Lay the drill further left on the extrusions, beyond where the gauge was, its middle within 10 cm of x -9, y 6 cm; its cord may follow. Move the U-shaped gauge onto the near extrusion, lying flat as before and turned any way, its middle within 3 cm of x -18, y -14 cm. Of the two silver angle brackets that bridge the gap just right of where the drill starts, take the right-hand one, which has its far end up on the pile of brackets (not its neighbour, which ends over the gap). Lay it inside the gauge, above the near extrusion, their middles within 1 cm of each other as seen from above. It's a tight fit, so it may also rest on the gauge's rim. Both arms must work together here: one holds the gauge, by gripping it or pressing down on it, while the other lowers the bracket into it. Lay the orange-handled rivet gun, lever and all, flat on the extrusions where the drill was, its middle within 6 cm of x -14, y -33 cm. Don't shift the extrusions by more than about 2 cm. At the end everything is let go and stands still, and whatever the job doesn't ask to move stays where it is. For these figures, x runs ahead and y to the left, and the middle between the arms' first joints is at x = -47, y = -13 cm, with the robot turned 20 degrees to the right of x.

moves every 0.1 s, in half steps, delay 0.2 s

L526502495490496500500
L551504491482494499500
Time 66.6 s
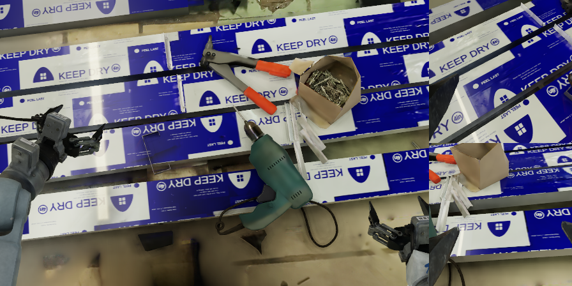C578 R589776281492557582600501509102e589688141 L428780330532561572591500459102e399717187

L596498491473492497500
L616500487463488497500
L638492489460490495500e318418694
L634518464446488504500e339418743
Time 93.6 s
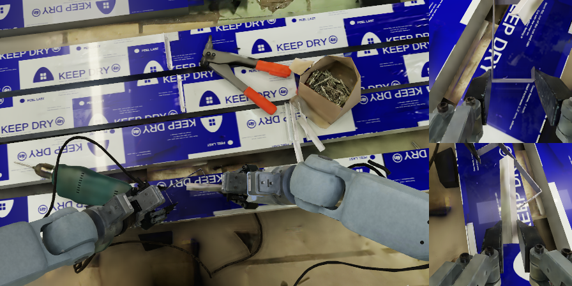C578 R499798288444582508504492600015e612695244 L474804286557577530548500412040e366691232

R473516495500488498490 L492518503500540502490e510510521
R475516494502488498490 L494516503500530500490e511514514
R477516494502490498490 L496512511502520500490
R481516493500492500490 L495508507500510502490
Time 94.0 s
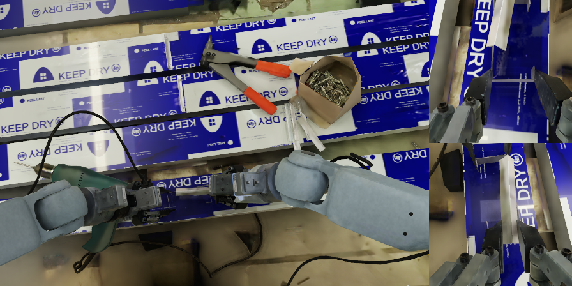C578 R492801287445583504494491599015e607697249 L474807284564577510516499401040e367691237

R483514497500492500490 L498504502
R493508497
R496502499
hold
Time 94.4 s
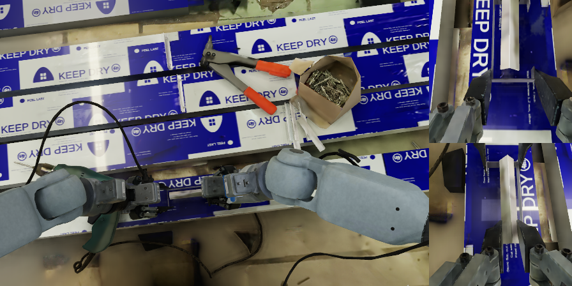C578 R489803287445583502489491599015e604699252 L473807285563577507511500401040e368692239

hold
R497500496
R497500496
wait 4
L500502500
L500506500
L500508500
L500508502
L500506502
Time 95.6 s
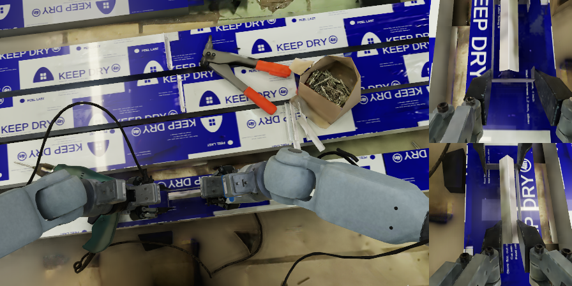C578 R489804287445584501489491599015e604699252 L473808285563577507512499401040e368693239

L500506500
L500504500
hold
hold
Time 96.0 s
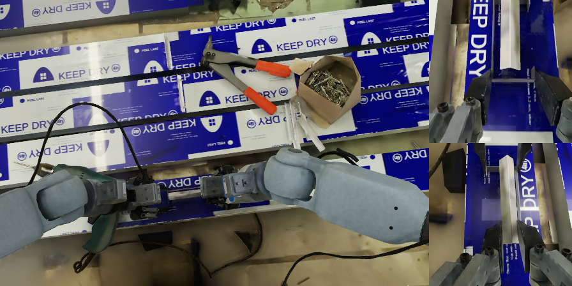C578 R489804287445584501489491599015e603699252 L473810285563577507512499401040e369693239

hold
R502506498495500497490
R503512495493500493490
R506516501494502491490
R506516501495502493490
R504514499497500494490
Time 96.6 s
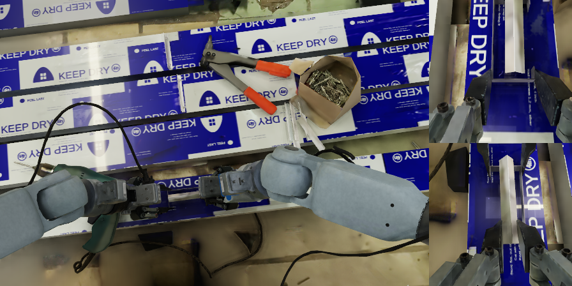C578 R489805286447585498488495599015e602699254 L473810285563577507512500401040e369694239

R504514501
R502512502
R502512502499500496490
R498508500
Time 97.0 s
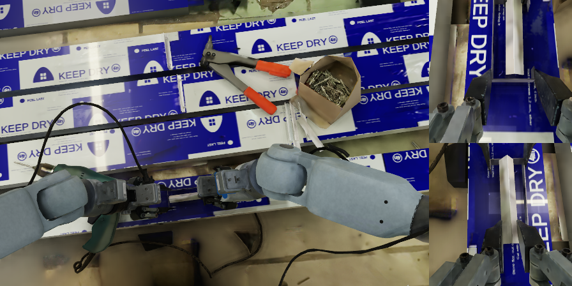C578 R489807286450587497488497599015e600700255 L473810285563577507512500401040e369694239

R498504498
R500504502
R498504502
R498506500501502504490
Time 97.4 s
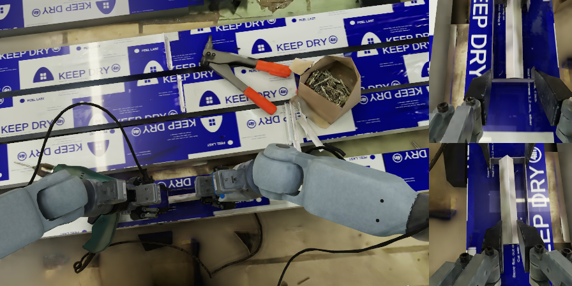C578 R489808285451587496488498599015e599701256 L473810285563577507512500401040e369694239

R500508500499502508490
R502508498498500511490e507498495
R500508500500500510490e506498497
R500508502499500508490
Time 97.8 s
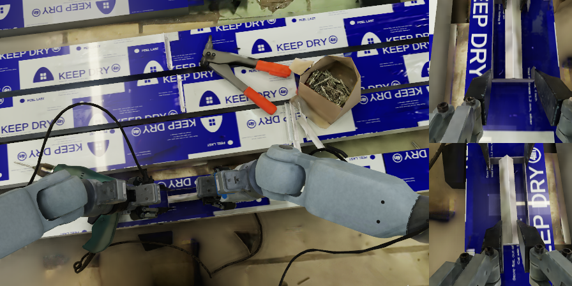C578 R488809286448585496488497599015e599701255 L473810285563577507512500401040e369694239

R502510500499502506490
R502510500
R504510499499502504490
R502506502
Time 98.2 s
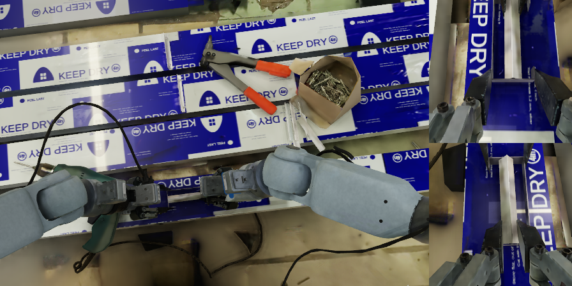C578 R488810286444582496488497599015e600701254 L473810285563577507512500401040e369694239

R502504502
hold
hold
R502500502500500500514
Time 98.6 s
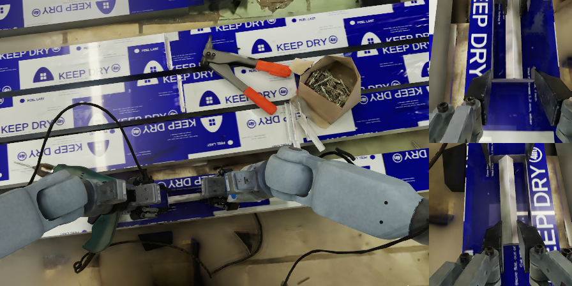C578 R488811285442581496489497599015e600702254 L473810285563577507512500401040e369694239

R502500500500500500508
R502500500500500500505
hold
hold
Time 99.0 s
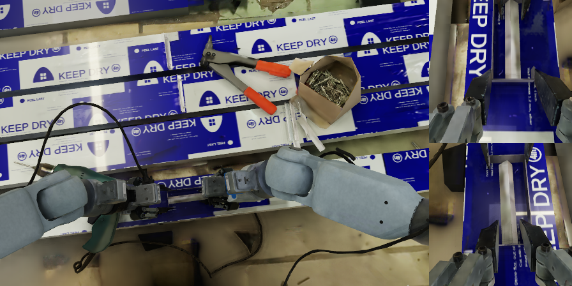C578 R488811286442581496489497599023e600701253 L473810285563577507511500401040e369694239

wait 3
R500480502 L500500500500500500519
R500460502 L500500500500500500519
R502442520502502498500 L500500500500500500516
R504434532502506498500 L500500500500500500505
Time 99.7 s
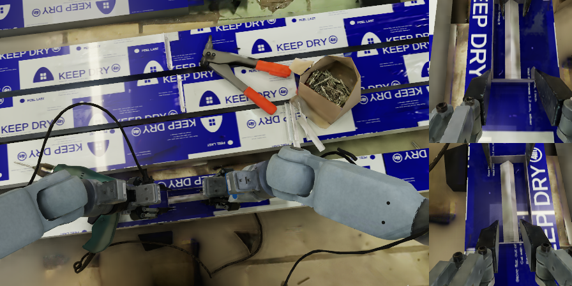C578 R489809285442582496489497599023e601700253 L473810285563577507511500401047e369693239

R508420557504510499500 L498480500
R515412574504512497500 L496462499
R526420597504514497520 L488438502
R531436606504514497520e506476513 L486422501
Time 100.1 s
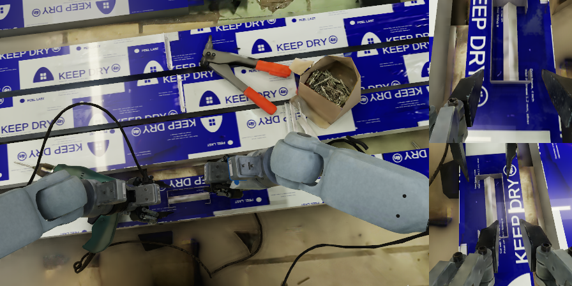C578 R492794295444583500496497600023e605694255 L473806285563577507511499401058e367690238

R545468616503516495513e497486515 L482412499
R548488621503516495500 L481406497
R551498623503516495500 L481410497
R553498623503516495500 L484416499
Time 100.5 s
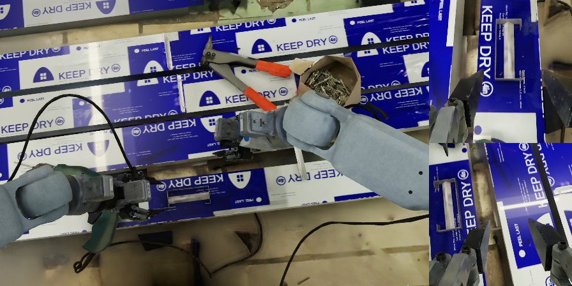C578 R498785314446584506505495600042e606690258 L469792284563577507512499401058e362680238

R555500624503516495500 L487436498
R553500625503516495500 L490450502
R553506623503518495500 L496474501
R553514623503518495500 L499490504
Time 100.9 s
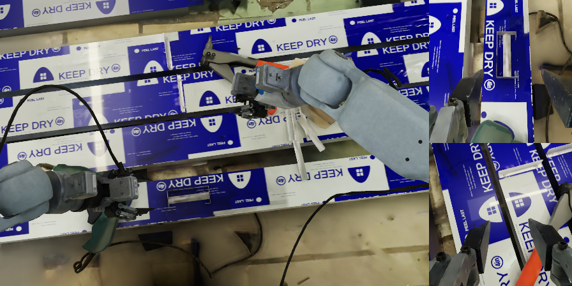C578 R508785338449585513515493599042e601689264 L466778283563577507512499401058e358666236

R546534608503516495500
R537550595503516495500
R528552566501512496500e439528523
R522548545499510496500e448526516
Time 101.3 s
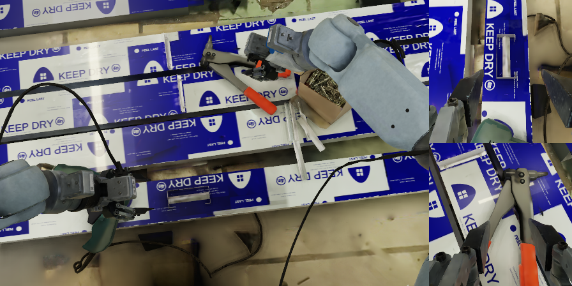C578 R516789360453586521525490596042e592689271 L465775283563577507511499401058e357664236

R514526522498506498500
R507508507
R503500504
hold
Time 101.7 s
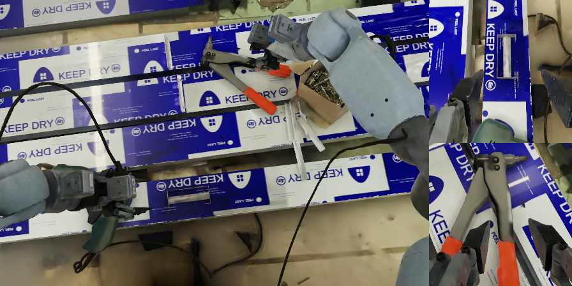C578 R519797368456587523529490595042e583693274 L465775284563577507511500401058e357664236

hold
hold
hold
hold
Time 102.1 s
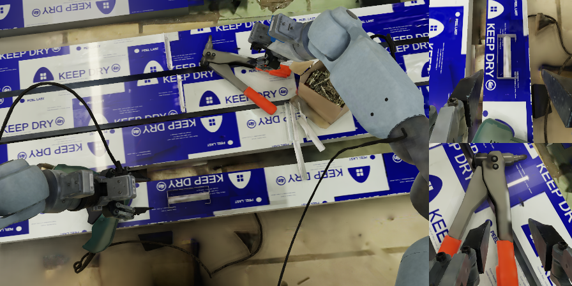C578 R519797368456587523529490595042e582693275 L465775284563577507511500401058e357664236

hold
R498506500
R496512499
R495516497500502500500
R495518497
R495518497
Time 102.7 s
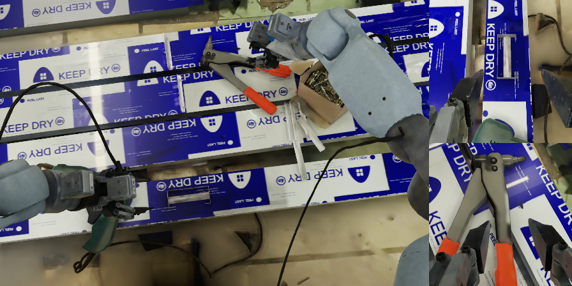C578 R518798368456586523530489595042e581694275 L465775284563577507511500401058e357664236

R494516499
R497518496
R497520496
R497520496500502502500
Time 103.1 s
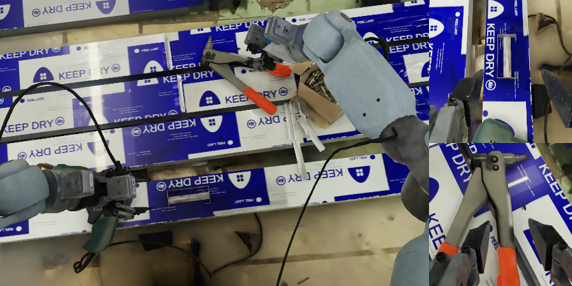C578 R517800368456586523530490595042e579695275 L465775284563577507511500401058e357664236

R497516496
R500516498
R496514501
R496518501
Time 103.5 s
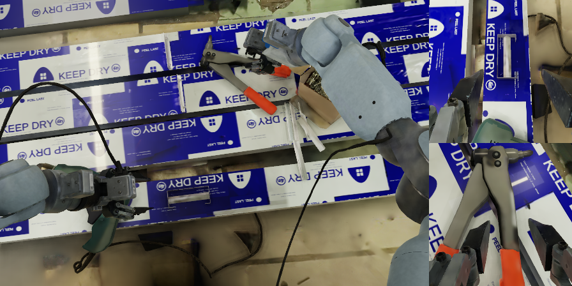C578 R516803368455586524531490595042e577696275 L465775284563577507511500401058e357664236

R500520500
R500518498
R500518498
R498520498
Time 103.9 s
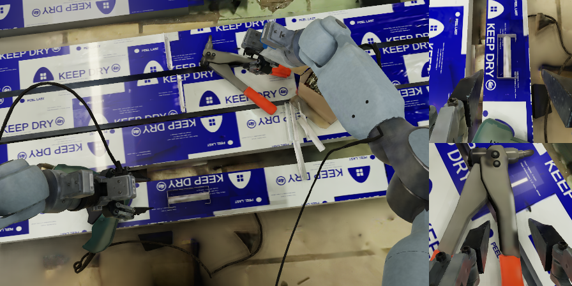C578 R515806369455586524531490595042e574697275 L465775284563577507511500401058e357664236

R500520498
R502520498
R502516498
R502512498
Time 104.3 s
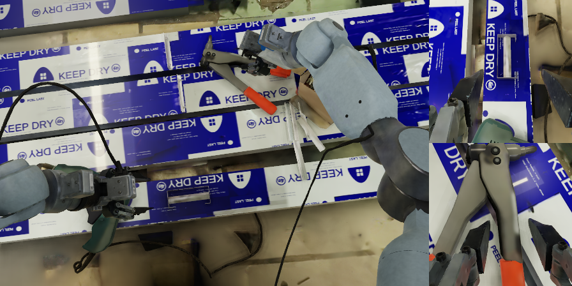C578 R515809369455586524531489595042e571698276 L465775284563577507511500401058e357664236

R501506496
R501504496
R501504496
R501504496
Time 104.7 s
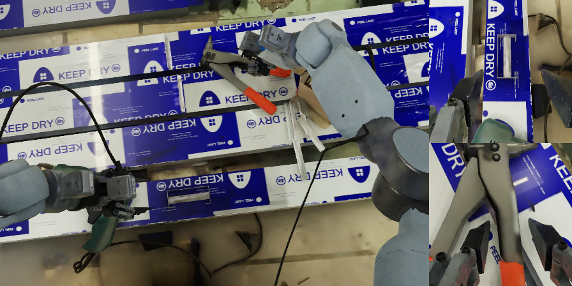C578 R515810369455586524531490595042e570699276 L465775284563577507511500401058e357664236

R502504498
hold
hold
hold
hold
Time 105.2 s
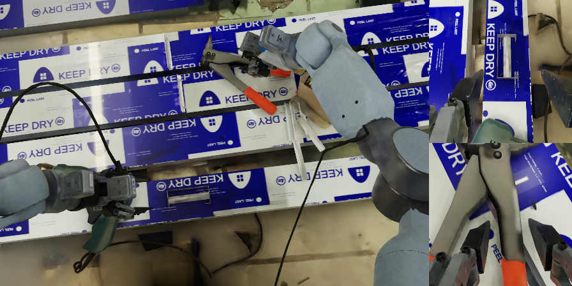C578 R515810369455586524531490595042e570699276 L465775284563577507511500401058e357664236

R500500500500500500460
R500500500500500500460
R500500500500500500472
R500500500500500500476
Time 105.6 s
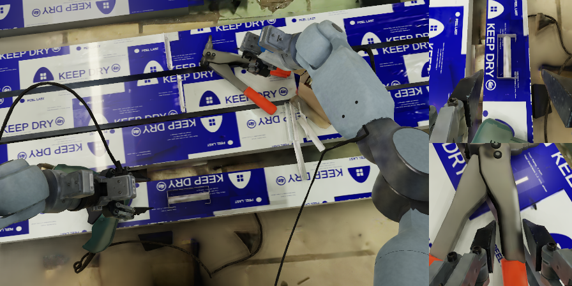C578 R515810369455586524531490595027e570699276 L465775284563577507511500401058e357664236

R500500500500500500476
R500500500500500500476
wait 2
R499490496
R499480494
R493468485500512500490
R486460480502524502490
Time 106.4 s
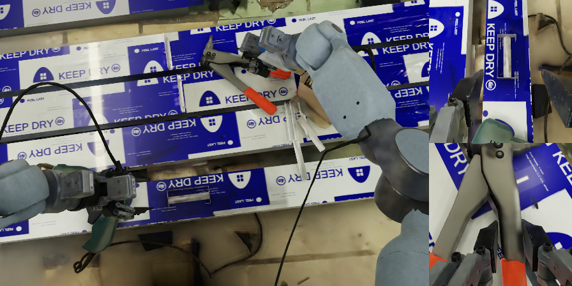C578 R515810368456586524531490595025e572699275 L465775284563577507511500401058e357664236

R473444450503528506490
R468436426501532506490
R475440405501530506490
R480446398503526506490
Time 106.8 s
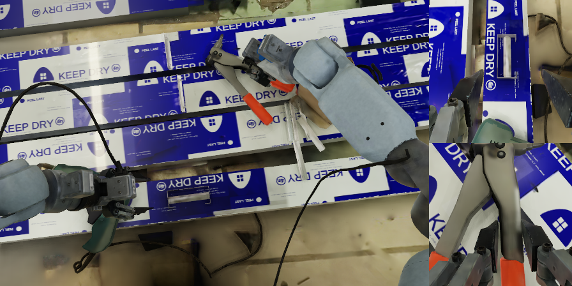C578 R518804361464587532550489586024e587701266 L465775284563577507511500401058e357664236

R493464392501522506490
R505478393501520506490
R516488396500520502490
R515492390498520502490e549490432
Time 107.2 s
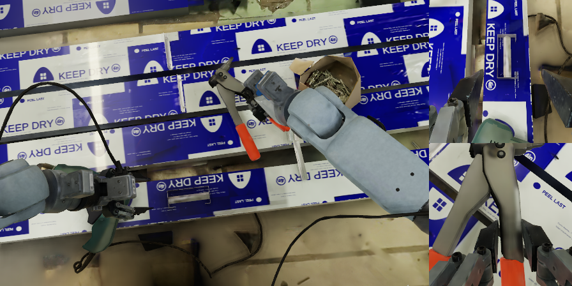C578 R520798338471587540569490572024e602704246 L465775284563577507511500401058e357664236

R510492399499518504490
R508494409501518504490
R504510442501518504490
R498526466501514506490e503500491
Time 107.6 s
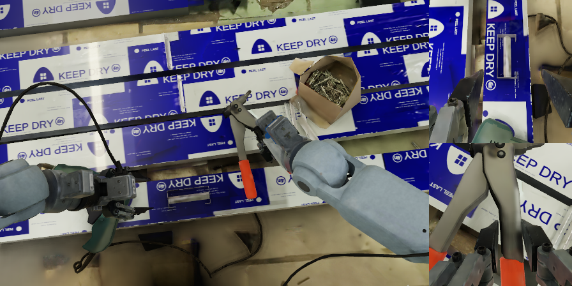C578 R526800316478588543580491560024e610703234 L465775284563577507511500401058e357664236

R498534490501512504490e497496517
R505538503500510500490
R500518512502506500490
R496500509
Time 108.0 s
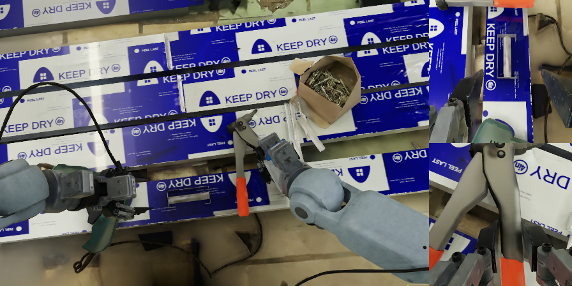C578 R526806311479588543584494553024e611704231 L465775284563577507511500401058e357664236

R495494507
R495492507
R495492507
R497494507
R497494507
R497494505
R496496503
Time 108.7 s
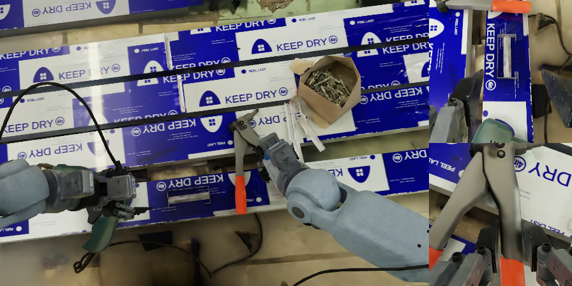C578 R526808311480588544585493552024e610705231 L465775284563577507511500401058e357664236

hold
hold
hold
R502502502
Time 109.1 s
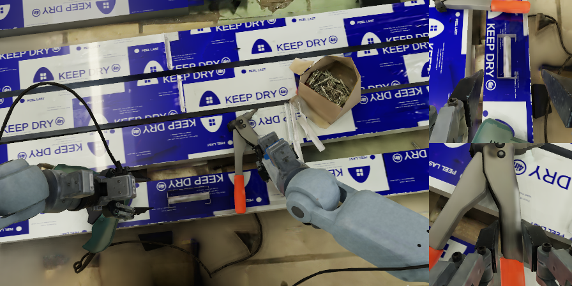C578 R525808312480587544585493552024e610705232 L465775284563577507511500401058e357664236

R500506502
R502510500
R502512498e502486524
R501510496e504484524
R506504499
R506502499
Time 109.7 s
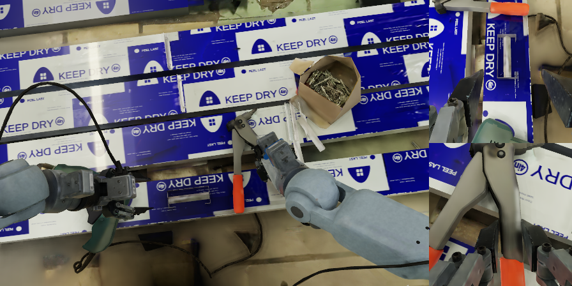C578 R525809312479587545585494552024e610705233 L465775284563577507511500401058e357664236

R504504497
R504504497
R504502499
R504502499
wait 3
R502502498500500500520
R502502498500500500520
R502502498500500500516
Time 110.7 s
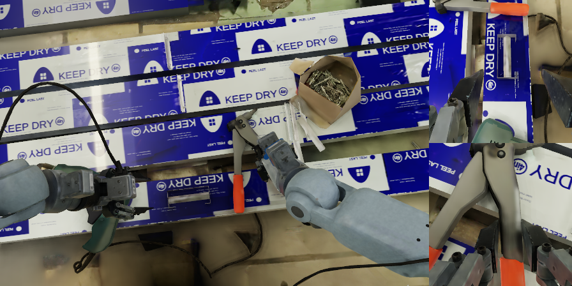C578 R525809312480587545585493552025e610704235 L465775284563577507511500401058e357664236

R500502498498500500505
hold
hold
hold
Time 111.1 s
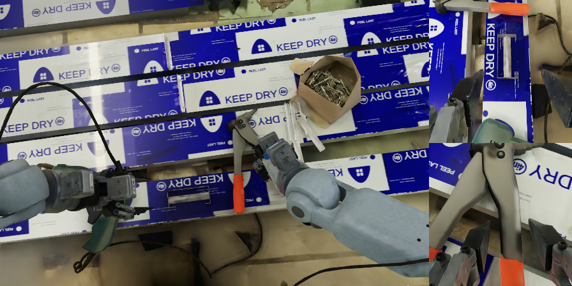C578 R526809312480587545585494552042e610703234 L465775284563577507511500401058e357664236

R499480496
R501460496
R500438498
R499426496e526460510
R497416494e529452513
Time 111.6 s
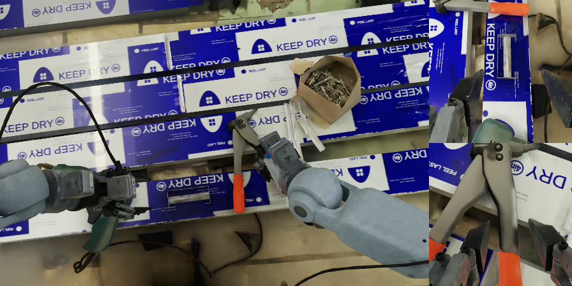C578 R526804311480588544586494551042e612701234 L465775284563577507511500401058e357664236

R497410494
R495428493
R493444497
R495470497e509474517
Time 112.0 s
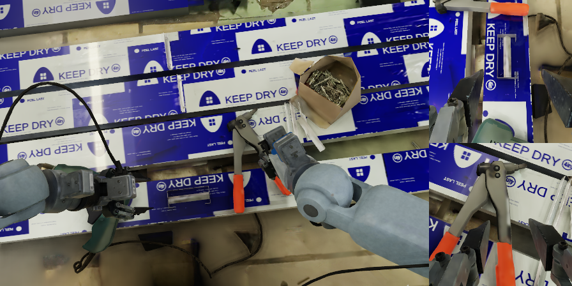C578 R527789310480588544586494551042e617694235 L465775284563577507511500401058e357664236

R496488499e505480517
hold
hold
hold
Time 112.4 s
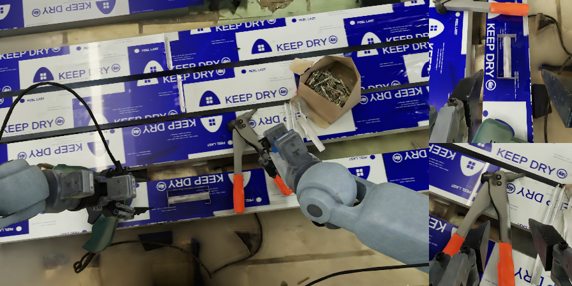C578 R526783310480587544585494552042e619690236 L465775284563577507511500401058e357664236

hold
hold
hold
hold
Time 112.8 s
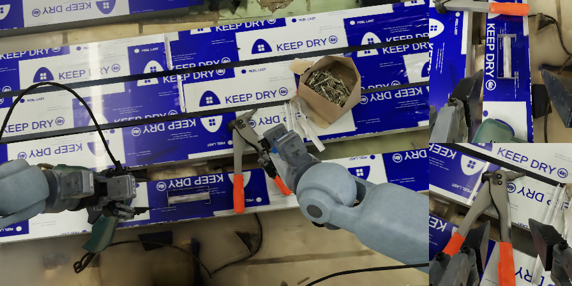C578 R526783310480587544585494552042e619690237 L465775284563577507511500401058e357664236

hold
hold
hold
hold
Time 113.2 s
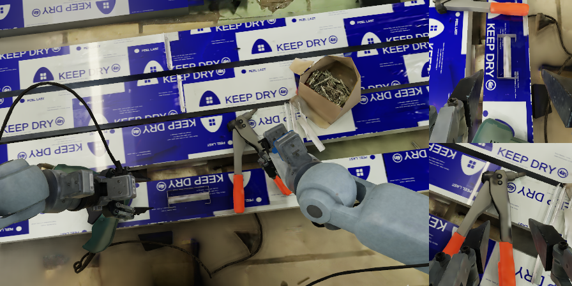C578 R526783310480587544585494552042e619690236 L465775284563577507511500401058e357664236

hold
hold
hold
